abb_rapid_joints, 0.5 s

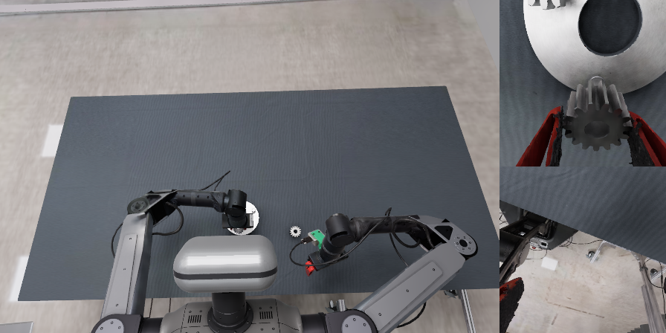R joints 30 116 -25 5 -89 71, 162 -271 182, -29 2 -96, 34 -93 -13, 97. L joints -19 173 -75 18 92 -97, 321 1 65, -10 0 -99, -1 -100 0, 42. Camera 74 -44 1205, 40 0 -92, -3 -100 -1
T_ROB_R: MoveAbsJ [30.5,115.6,-25.0,4.6,-88.9,70.9], vmax, fine, tool0;
T_ROB_R: g_MoveTo 97.2;
T_ROB_L: MoveAbsJ [-19.4,173.2,-75.3,17.6,92.3,-96.9], vmax, fine, tool0;
T_ROB_L: g_MoveTo 41.8;

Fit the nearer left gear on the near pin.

T_ROB_L: MoveAbsJ [-17.8,173.5,-75.8,18.9,92.0,-96.3], vmax, fine, tool0;
T_ROB_L: g_MoveTo 24.7;
